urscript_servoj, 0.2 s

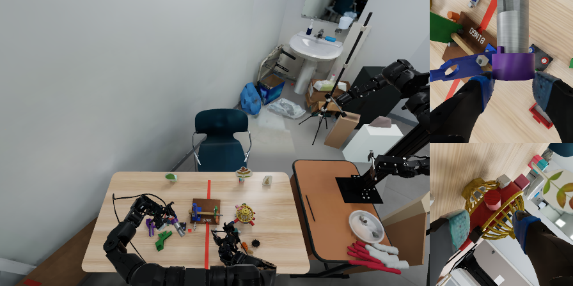R joints 15 31 -71 82 -48 11 -65, 300 -165 72, 82 -28 -50, 57 41 71, 36. L joints -60 -51 73 64 59 -28 -74, 304 158 170, -10 -60 -80, -47 74 -49, 35. Camera -68 -62 1273, 62 0 -78, -1 -100 -1
servoj([0.2569, 0.5374, -1.2379, 1.4345, -0.8355, 0.1868, -1.1268]) # right
rq_move(155) # right
servoj([-1.0445, -0.8925, 1.2768, 1.1157, 1.0318, -0.4821, -1.2851]) # left
rq_move(159) # left

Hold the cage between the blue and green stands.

servoj([0.2767, 0.5216, -1.2264, 1.3684, -0.8320, 0.1767, -1.0781]) # right
rq_move(156) # right
rq_move(255) # left
